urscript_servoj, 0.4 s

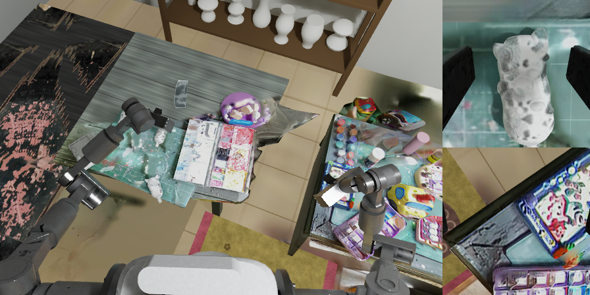R joints 135 -60 -91 -114 42 137 -19, 411 -441 202, 28 0 -96, 59 -79 18, 94. L joints -138 -87 138 -82 -28 94 -29, 670 220 194, 32 -12 -94, -35 -94 0, 62. Camera 7 -42 1314, 46 1 -89, 3 -100 1
servoj([2.3525, -1.0451, -1.5963, -1.9940, 0.7268, 2.3946, -0.3306]) # right
rq_move(0) # right
servoj([-2.4084, -1.5164, 2.4120, -1.4227, -0.4908, 1.6414, -0.5037]) # left
rq_move(88) # left

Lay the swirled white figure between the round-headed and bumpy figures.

servoj([-2.4635, -1.5579, 2.3895, -1.5268, -0.4929, 1.8708, -0.7592]) # left
rq_move(87) # left
